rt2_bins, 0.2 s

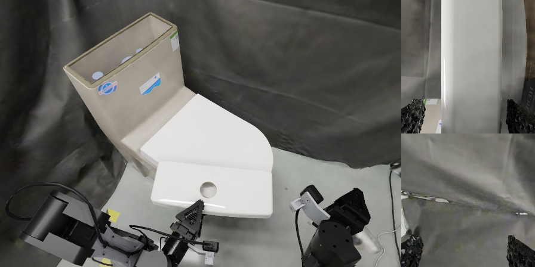R 252 -304 578, 90 -40 -15, 14 -5 99, 70. L 147 36 470, 97 -25 0, -2 -6 -100, 68. Camera -6 0 1156, 48 13 -86, 30 -95 2

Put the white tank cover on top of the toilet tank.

0 128 128 128 128 128 128 65 133 128 128 128 128 128 70
